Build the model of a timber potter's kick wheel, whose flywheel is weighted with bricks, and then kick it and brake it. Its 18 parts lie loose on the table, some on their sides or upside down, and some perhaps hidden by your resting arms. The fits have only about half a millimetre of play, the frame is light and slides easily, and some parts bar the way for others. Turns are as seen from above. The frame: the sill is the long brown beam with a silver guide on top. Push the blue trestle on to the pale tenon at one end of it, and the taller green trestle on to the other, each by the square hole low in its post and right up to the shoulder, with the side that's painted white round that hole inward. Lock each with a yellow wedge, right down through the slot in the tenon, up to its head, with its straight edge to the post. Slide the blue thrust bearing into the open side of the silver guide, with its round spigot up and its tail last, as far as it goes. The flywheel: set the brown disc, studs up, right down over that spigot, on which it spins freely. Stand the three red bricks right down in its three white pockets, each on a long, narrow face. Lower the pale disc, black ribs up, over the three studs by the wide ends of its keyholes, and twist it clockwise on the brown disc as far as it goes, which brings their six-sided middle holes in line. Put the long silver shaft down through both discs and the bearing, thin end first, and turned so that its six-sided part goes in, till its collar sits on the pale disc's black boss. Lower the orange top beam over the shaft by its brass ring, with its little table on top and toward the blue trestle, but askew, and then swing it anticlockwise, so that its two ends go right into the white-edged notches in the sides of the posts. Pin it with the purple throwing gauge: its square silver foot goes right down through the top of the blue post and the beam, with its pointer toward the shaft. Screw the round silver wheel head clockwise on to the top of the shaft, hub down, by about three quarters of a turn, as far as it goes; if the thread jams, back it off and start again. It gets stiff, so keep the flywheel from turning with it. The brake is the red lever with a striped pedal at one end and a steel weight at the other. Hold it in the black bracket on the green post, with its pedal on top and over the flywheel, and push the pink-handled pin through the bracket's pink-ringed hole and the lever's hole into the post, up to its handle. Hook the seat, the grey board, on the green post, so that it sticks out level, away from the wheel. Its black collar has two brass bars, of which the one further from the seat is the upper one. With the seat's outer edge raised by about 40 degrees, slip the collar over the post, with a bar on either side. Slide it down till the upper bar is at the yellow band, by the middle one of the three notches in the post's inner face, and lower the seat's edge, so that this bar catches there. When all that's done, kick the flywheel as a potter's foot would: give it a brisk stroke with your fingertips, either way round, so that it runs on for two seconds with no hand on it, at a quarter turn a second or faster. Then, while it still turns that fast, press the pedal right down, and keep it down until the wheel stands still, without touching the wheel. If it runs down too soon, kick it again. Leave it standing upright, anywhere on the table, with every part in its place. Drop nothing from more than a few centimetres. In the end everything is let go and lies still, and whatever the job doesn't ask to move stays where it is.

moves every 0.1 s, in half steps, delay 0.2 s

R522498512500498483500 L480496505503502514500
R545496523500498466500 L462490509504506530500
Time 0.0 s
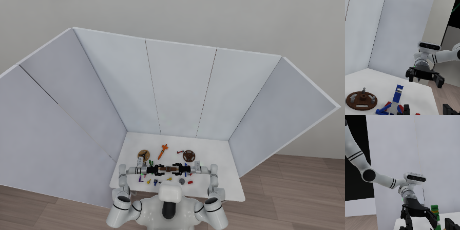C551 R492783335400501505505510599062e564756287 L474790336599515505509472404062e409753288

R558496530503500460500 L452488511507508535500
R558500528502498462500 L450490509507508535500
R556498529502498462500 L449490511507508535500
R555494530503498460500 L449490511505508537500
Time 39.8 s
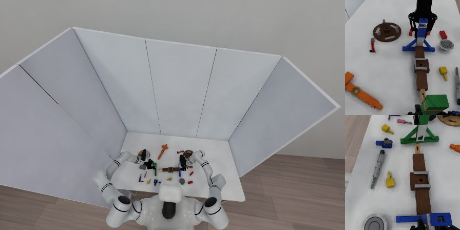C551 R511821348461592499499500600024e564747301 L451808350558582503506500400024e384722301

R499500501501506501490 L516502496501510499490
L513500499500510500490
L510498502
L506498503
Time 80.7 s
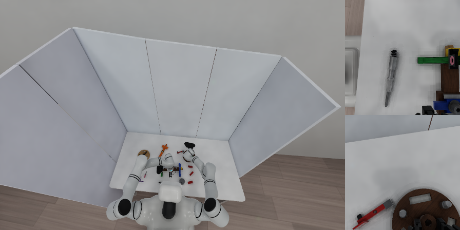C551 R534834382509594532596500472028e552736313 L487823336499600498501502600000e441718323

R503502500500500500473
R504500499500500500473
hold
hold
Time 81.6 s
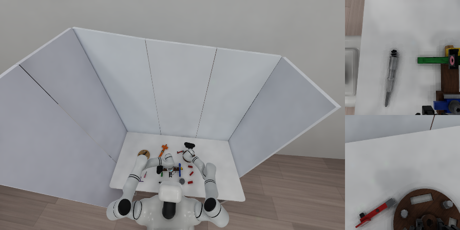C551 R533834382508594533596501473028e553736313 L487823335501600498498502600000e439718323

L476460507510468485500
R496472504 L477466505507470485500
R493442507 L476470504504472485500
R494448511 L484480504503482489500
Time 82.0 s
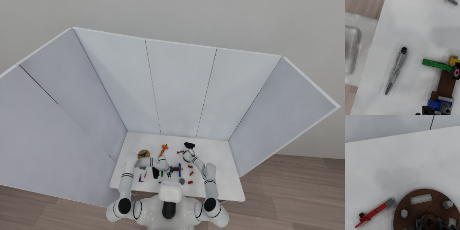C551 R534832381509594532596500473028e553736314 L483814335512599507472497596000e424713325

R481452518 L486484503503482489500
R467446521 L486480500503476486500
R460444525 L482484498503480489500
R460448519 L483484500503480489500
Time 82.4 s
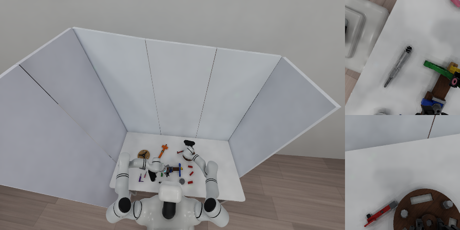C551 R530822383509594532596500473028e554731316 L480810335520597512456498590000e413711323

R455446514 L484484498502476487500
R450448512500496500490 L483488500500480489500
R446456502 L483490500502480487500e454520473
R439458495501494501490 L482488498502476484500e448524467
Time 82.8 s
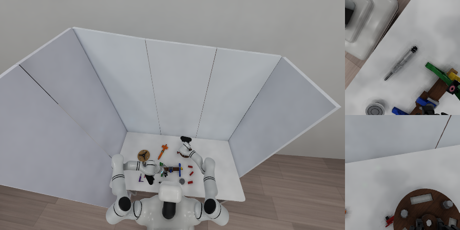C551 R523811386509594532596500473028e548725320 L477807335526595516443501582000e404712320

R438462494501492501490 L482492496500478489500
R439468486 L482492498500478489500
R435472477500496500490 L483490497500478486500
R437478475501492501490 L480494497499480487500
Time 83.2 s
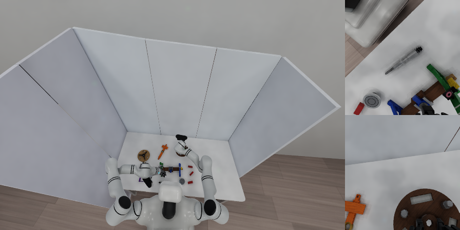C551 R513804385509594532597500474028e543722321 L474804335532592522431507572000e395716314

R440486470501494501490 L482496498500478486500
R440492461500494500490 L482496498500476486500
R443492461500492500490 L483498494499480487500
R450500457500494500490 L485498496500480486500
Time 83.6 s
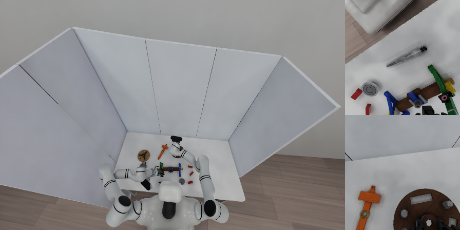C551 R502801379507594533597500477028e539721321 L471803334537589527422514561000e388719307

R451508450500494500490 L482498496500476486500
R453510451500494500490 L483500497499478487500
R462516450 L486500497500480486500
R468524444 L485500496500478483500
